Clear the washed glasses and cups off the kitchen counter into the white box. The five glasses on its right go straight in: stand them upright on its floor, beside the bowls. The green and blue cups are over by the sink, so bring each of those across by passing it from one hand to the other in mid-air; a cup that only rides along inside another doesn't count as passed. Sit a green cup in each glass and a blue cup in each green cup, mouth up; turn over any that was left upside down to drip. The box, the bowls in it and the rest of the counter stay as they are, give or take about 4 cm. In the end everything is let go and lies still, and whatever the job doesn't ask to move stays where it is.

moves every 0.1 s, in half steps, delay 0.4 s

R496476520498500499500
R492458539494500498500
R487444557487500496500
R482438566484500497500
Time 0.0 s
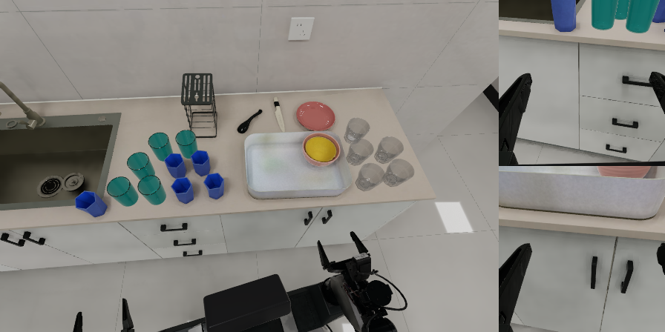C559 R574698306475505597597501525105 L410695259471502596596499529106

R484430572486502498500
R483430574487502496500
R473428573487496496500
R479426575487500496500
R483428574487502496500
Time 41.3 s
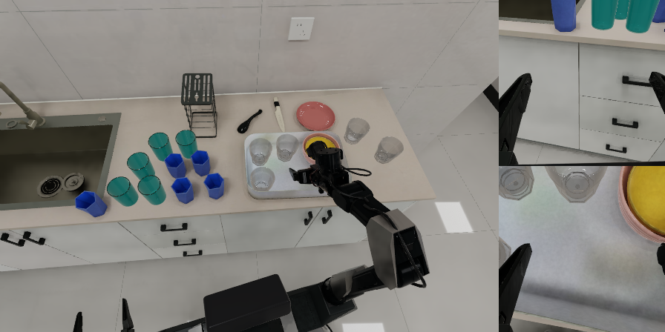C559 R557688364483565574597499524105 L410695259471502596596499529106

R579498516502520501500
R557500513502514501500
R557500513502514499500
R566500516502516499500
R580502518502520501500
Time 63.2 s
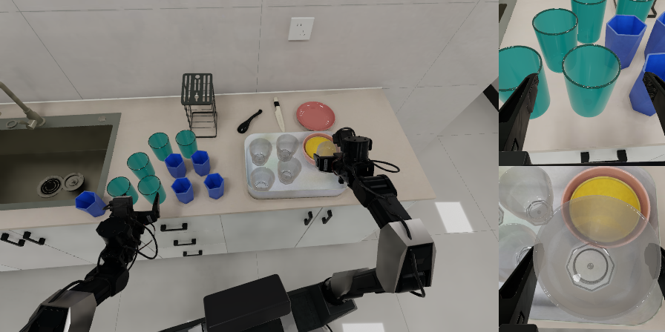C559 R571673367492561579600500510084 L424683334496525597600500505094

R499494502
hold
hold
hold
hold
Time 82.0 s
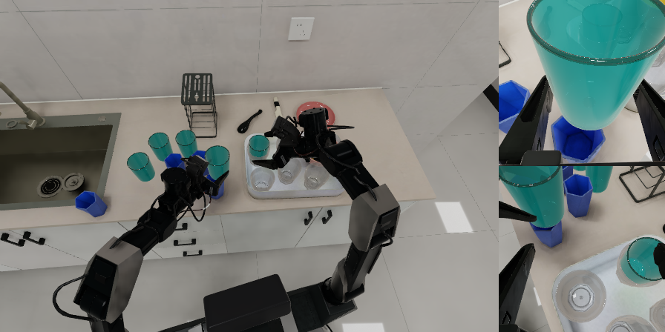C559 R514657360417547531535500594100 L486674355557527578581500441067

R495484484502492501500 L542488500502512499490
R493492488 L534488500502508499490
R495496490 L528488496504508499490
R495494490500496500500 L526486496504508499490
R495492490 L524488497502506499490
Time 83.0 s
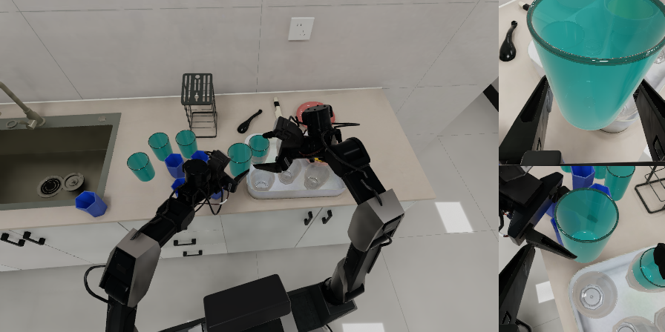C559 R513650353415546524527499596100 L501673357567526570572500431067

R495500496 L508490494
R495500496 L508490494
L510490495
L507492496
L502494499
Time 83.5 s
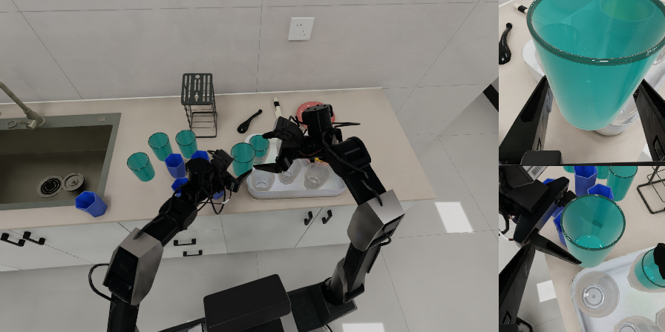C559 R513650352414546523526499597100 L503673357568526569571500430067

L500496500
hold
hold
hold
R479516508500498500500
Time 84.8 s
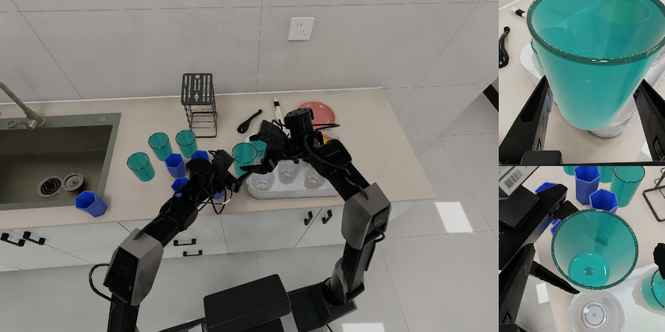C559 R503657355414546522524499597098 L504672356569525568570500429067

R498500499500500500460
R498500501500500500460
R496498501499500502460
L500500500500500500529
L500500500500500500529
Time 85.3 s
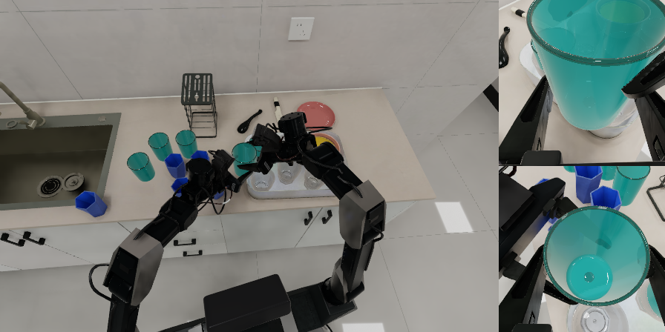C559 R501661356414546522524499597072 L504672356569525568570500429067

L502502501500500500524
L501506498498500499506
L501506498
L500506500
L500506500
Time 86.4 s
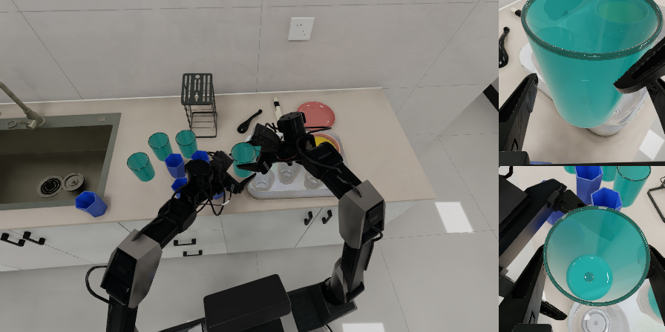C559 R500661356414546521524500597072 L503671353570525567570500428095

R517494520501518498490 L419512498498478499500
R515494513500520500490 L414516507499476502500
R515492511502518501490 L415518510499476502500
R516488509504518501490 L417518510500478500500
R516490509502518501490 L417516512500478500500
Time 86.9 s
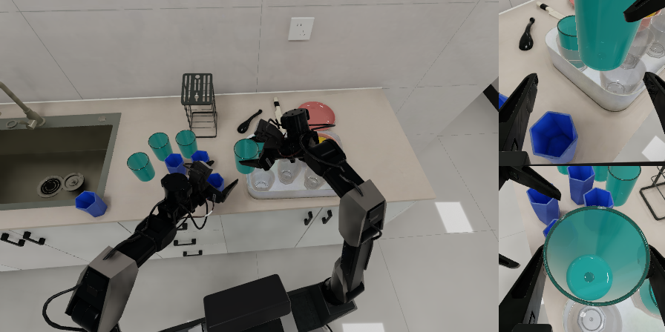C559 R502659359415546525528500596072 L487669347561524576578500437095

R516492509502518501490 L417518512498476499500
R515494511502518501490 L417518512498476499500
R516494509502518501490 L417518512500476500500
R514494509500518500490 L417518512500476500500
R512494508500518500490 L417520510500476500500
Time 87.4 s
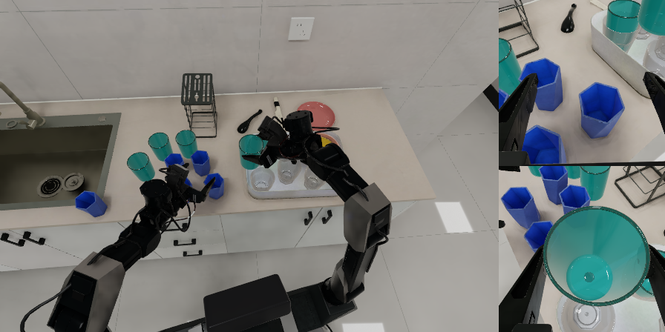C559 R506659362420547538543500590072 L470672349548524585587501451095

R512494508502518499490 L415518510500476500500
R512496508502518499490 L415518510498476499500
R512496508502518501490 L415518511498476499500
R512498508502518501490 L417516512500476500500
R513498506502518501490 L417518510500476500500
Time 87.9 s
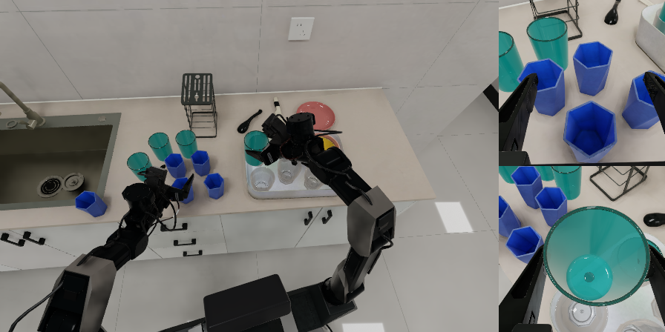C559 R510658366429547552560500580072 L450677352529524592595500470095

R513498506502518501490 L415520510500478500500
R513498506500516500490 L422522509498478499500
R507498504500510500490 L444516506498484499500
R505498504500508500490 L456512505500488500500
R506500502500508500490 L456510505500488500500
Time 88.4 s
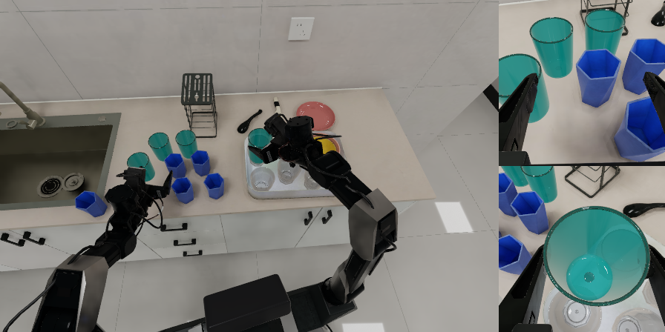C559 R514659370439547564572500569072 L431680354512523596599500487095

R506500502502508501490 L456512505498488499500
R504498501502506501490 L463510503498490499500
R504496501500504500490 L470508503500490500500
R504496501500504500490 L472506502500492500500
R504496501502504501490 L476506503500494500500
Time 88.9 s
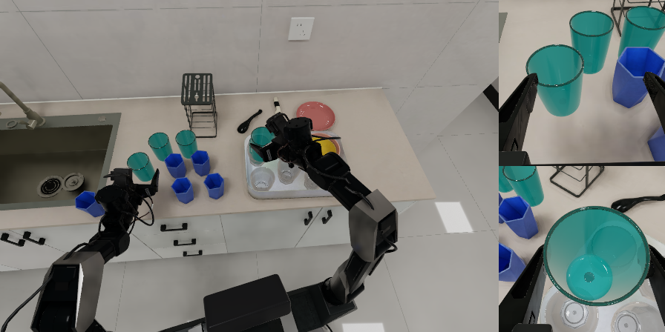C559 R516659371445547569579500562072 L420682356502524597600500498095

R502498501502504499490 L477506501500494500500
R502498501501504498490 L479506502500494500500
R502498501500504500490 L479506502498492499500
L483506501498494499500
L489504501
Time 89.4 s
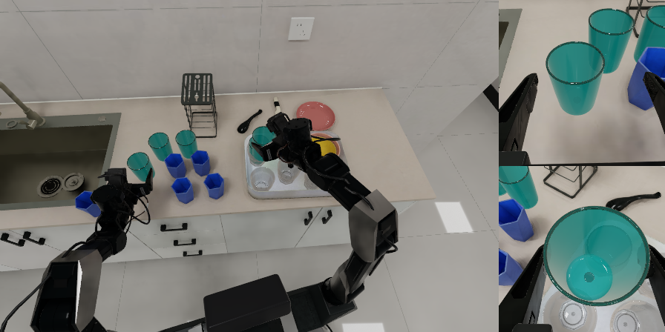C559 R517659372448547572581500558072 L414683356497524597600500503095

L491502501
L492502500
L494502500
L494500500
L496500501
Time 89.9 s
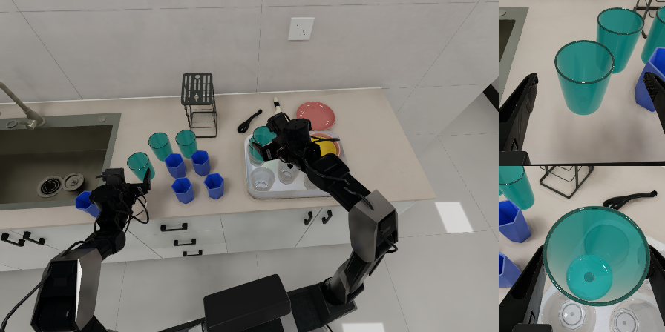C559 R517659372450547573582500557072 L412684357494524597600500506095

L496500501
hold
hold
hold
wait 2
R520500517 L499522516
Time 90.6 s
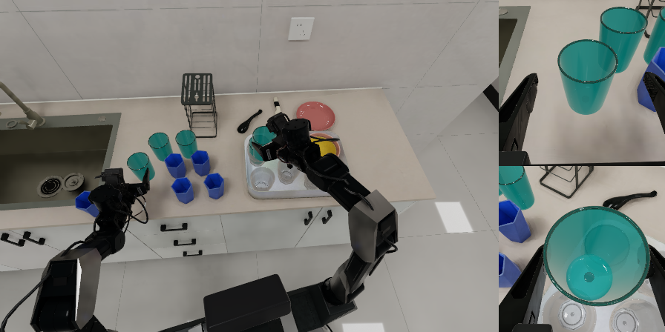C559 R517659372450547573582500557072 L411684357493524597600500507095

R540504533 L498546533
R558506549 L498568541
R566504558 L497570543
R556506551 L497556537
R556508551 L497546530
R558508551 L498540527
R556508549 L499532523
R553524546 L499526516502500501487
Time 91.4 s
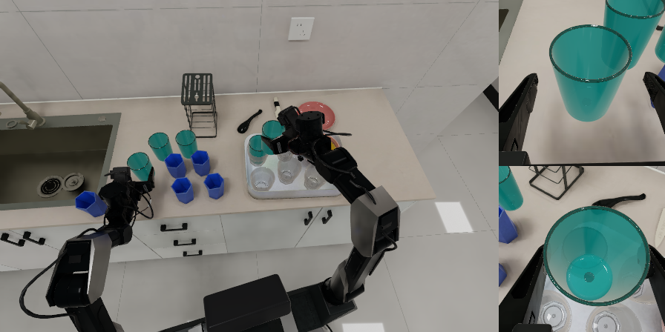C559 R525659379448546572581500558072 L411696365493525597600500507095

R549538544 L500528515500500500487
R543538536 L499520510500500500492
R526558523 L500510506500500500460
R512570510 L499502502500500500460
R508570502 L500498500502500501460
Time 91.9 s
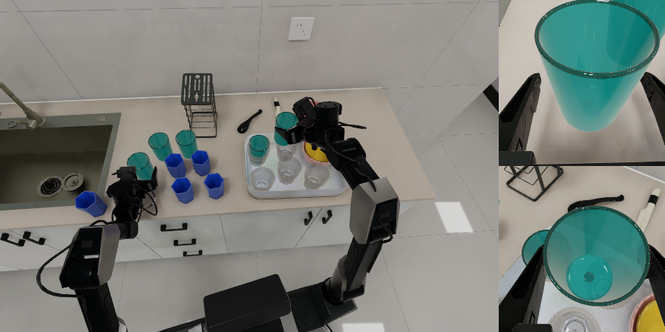C559 R537661390448545573581499558072 L410705370493524597600500507086

R508570500 L500498500502500501460
R506570500 L500500500502500501460
R505556497 L500500500500500500460
R502546499 L500472494
R502542501 L502448488
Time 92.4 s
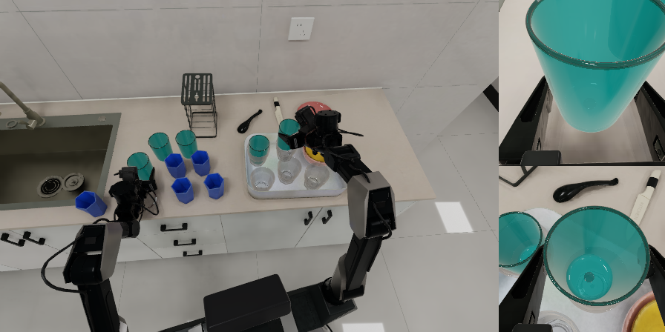C559 R541676394449546573582500557072 L410707371493525597600500507067

R504540499 L503420484502506501490
R502534499 L502408486506512502490
R502526501 L500414485504514501490
R502516501498500499517 L513422485504516499490
R502510501498500499517 L527424485504518499490
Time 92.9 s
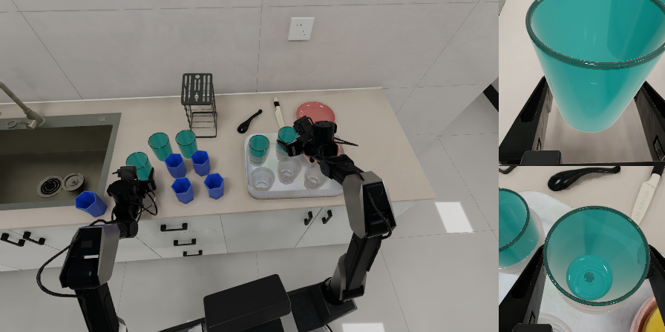C559 R541686394450545573582499557072 L411703369494527596600500506067

R502506501500500500514 L534430485502516501490
R504504501 L552444489502516501490
R504506501 L570456490504518501490
R502504501 L583468490502520501490
R505488497 L585478490500520500490
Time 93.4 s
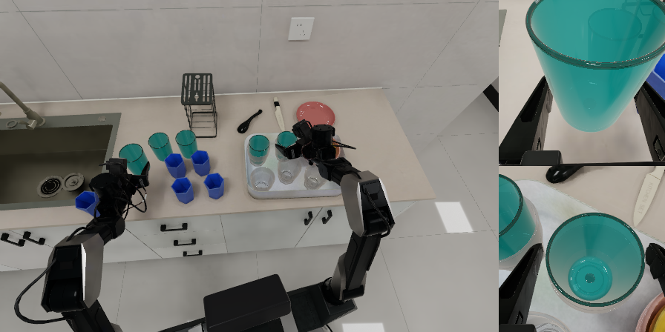C559 R541690394450546573582499557086 L413686366506526596600500494067

R506470494 L585480490502520499490
R506456494 L586486491502520499490
R497440482504492501513 L586488491502520501490
R490434472504484501513 L586488491502520501490
R487434467502482501508 L586486493502520499490
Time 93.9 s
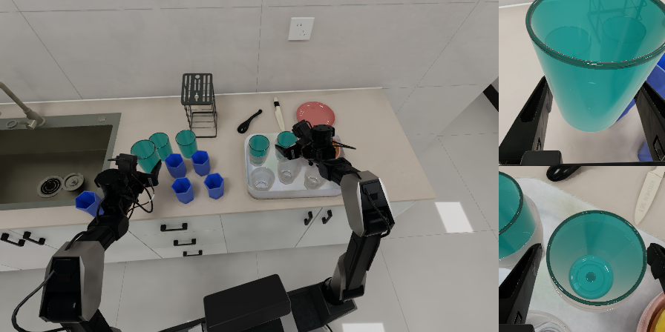C559 R541690393450547572582500557087 L428678363518526595598500481067

R480440463502480501500 L586490493500520500490
R471446458504478501500 L586492491500520500490
R466450454504478501500 L588490492502522501490
R463452451502478501500 L586492491502520501490
R459452450502476501500 L586490491501520498490
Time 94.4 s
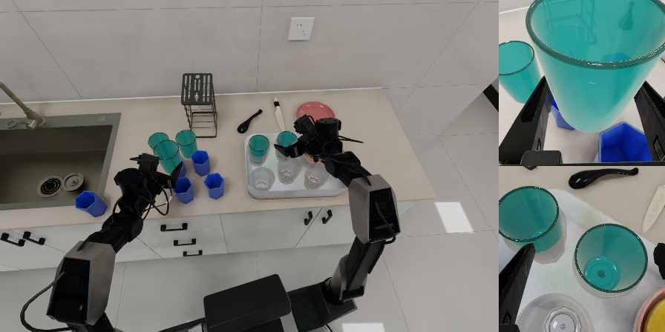C559 R539679387442547566575501566100 L447676361532525591594500467067

R459454450504476501500 L586490491500520500490
R459454450504476501500 L586490491502520501490
R460456448502474501500 L587490489502520499490
R461454450502476501500 L585490489501520498490
R461454450502476501500 L585490489500520500490
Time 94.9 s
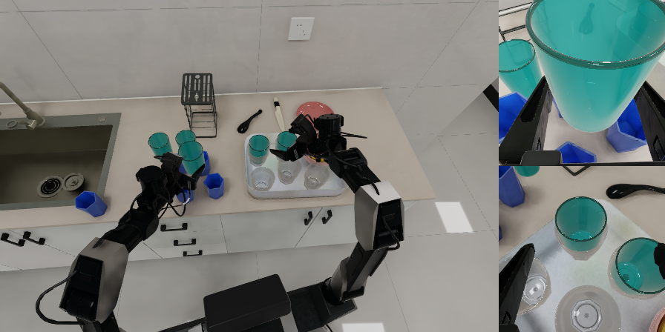C559 R531669377430547554562501579100 L465675360545526585588500453067

R459456450502476501500 L585488490502520501490
R462460455502478501500 L581490489502518499490
R473474471502484501500 L557492492501512498490
R478482476502488501500 L546496493500510500490
R480486477500488500500 L544492493502510501490
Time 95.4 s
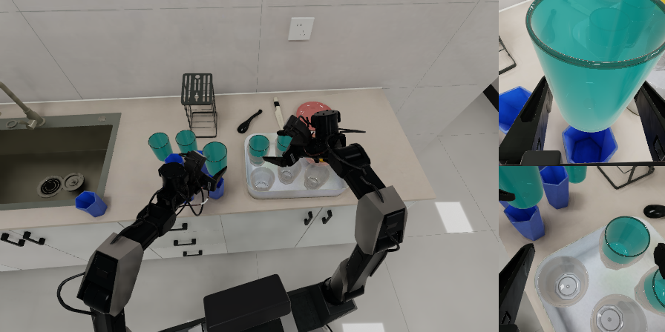C559 R522659364421547539544500590100 L484673358557526578580500441067

R479484475500488500500 L545492491502512499490
R482484482500490500500 L540494491501510498490
R486488485500492500500 L531496495500508500490
R487490488502494501500 L527496494500506500490
R489494488500494500500 L525494493502506499490
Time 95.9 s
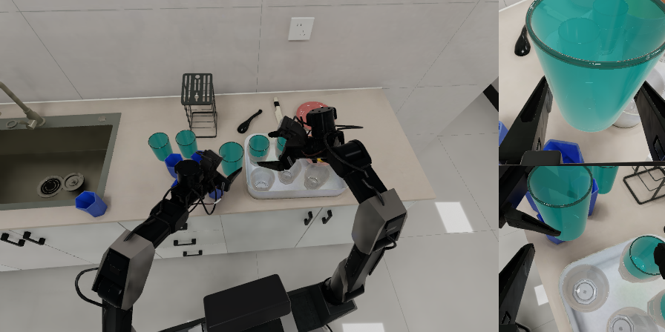C559 R516653357416546529532500595100 L495672357564525573575500434067

R490492486500492500500 L525494493502506499490
R489492488500494500500 L525494495500506500490
R490492491500494500500 L523494492500506500490
R494496494 L516494495
R496498499 L512496493
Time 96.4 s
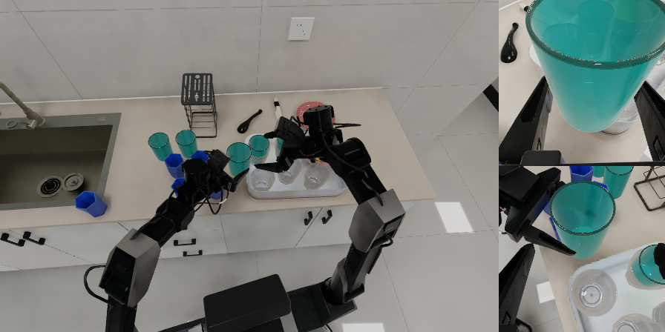C559 R514651353415546524527500596100 L501672357567525570572500431067

L510496495
L510496495
R497500497 L508496494
R497500497 L508498494
L506498495
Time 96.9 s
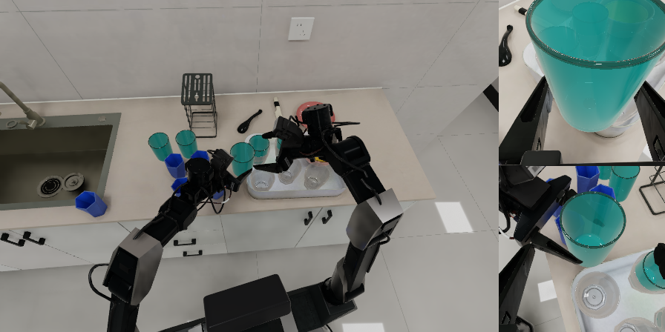C559 R513650352414546522524500597100 L503672357568526569571500430067

L502498499
hold
hold
R477514506
R452528513
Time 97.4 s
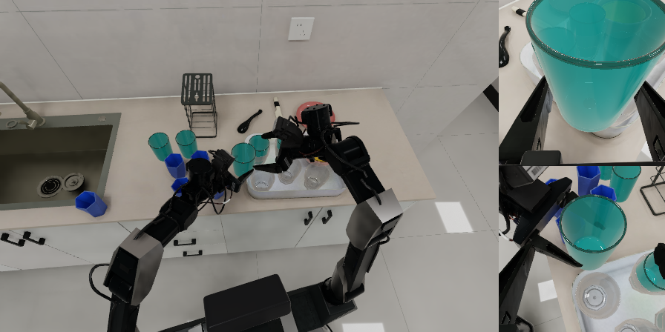C559 R512650352414546521524500597100 L504672356569525568570500429067

R444542512
R446548513
R464544510499500498488
R475540505499500498488
R489524503498502499460
R496510501498500499460
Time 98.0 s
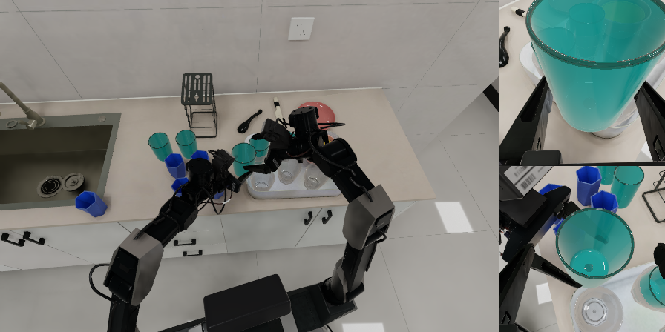C559 R504654354414545522524499597100 L504672356569525568570500429067

R498500499500500500460
R498500499499500502460
R496500499499500502460
R497500497500500500460
L502500499500500500529
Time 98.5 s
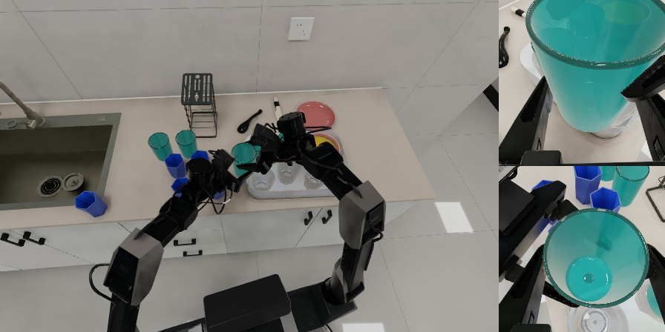C559 R500660356414547522525499597073 L504672356569525568570500429067

L502500499500500500529
L500500500500500500524
L498504499500500500506
L498504499
hold
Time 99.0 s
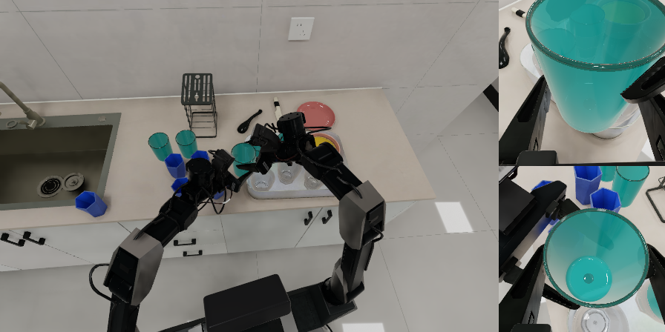C559 R500660355414546522524499597073 L504671356569525568570500429080

L499506502
L479500481
L457490462
R506490506 L441488455500496500500
R510480509 L428490463500488500500
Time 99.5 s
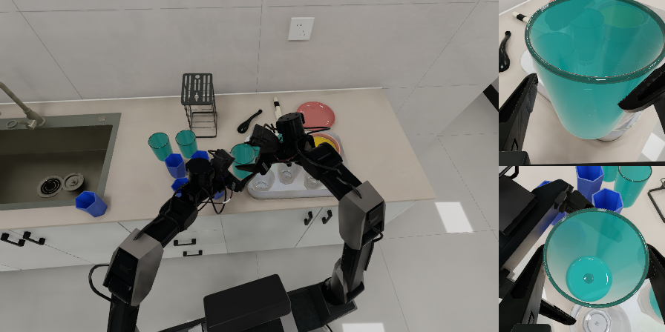C559 R499661355414546522524499597073 L504670356569524568570500429095

R510472514501502502490 L429504466499486502500
R512476516502510501490 L427514471499486502500
R512480514500516500490 L425522479500486500500
R512480510500516500490 L421528484498484499500
R507484504502510501490 L449518490498490499500
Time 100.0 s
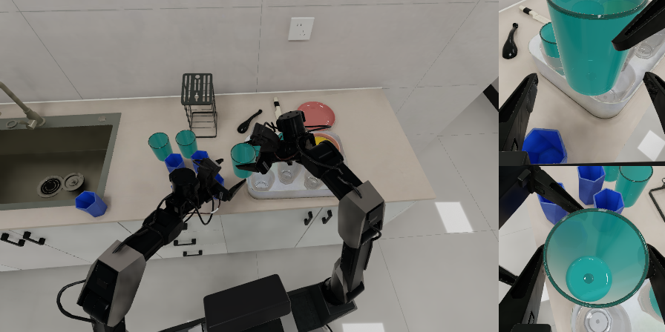C559 R500658355414547521524500597073 L494669347567524570572500431095

R508482500504510501490 L449518490500490500500
R513482500502514501490 L438520489500488500500
R515482500501516502490 L423532487498486501500
R507484498503508503490 L450518493500490500500
R500496492504508501490 L450520491500490500500
